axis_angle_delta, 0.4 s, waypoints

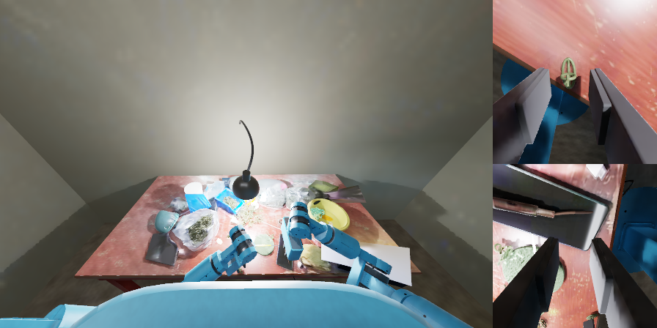R 370 -183 102, 1 -1 -100, -100 0 -1, 24. L 327 35 34, 1 0 -100, 57 -82 1, 29. Base. Camera 53 0 798, 83 0 -55, 0 -100 -1

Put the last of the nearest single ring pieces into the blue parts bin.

right position: 0.0 0.0 0.0; rotation: -0.04 -0.52 0.85 0.1; gripper: 2.4
left position: -0.1 0.1 -1.9; rotation: 0.04 0.17 0.98 1.0; gripper: 2.2
base: 0.0 0.0 0.0
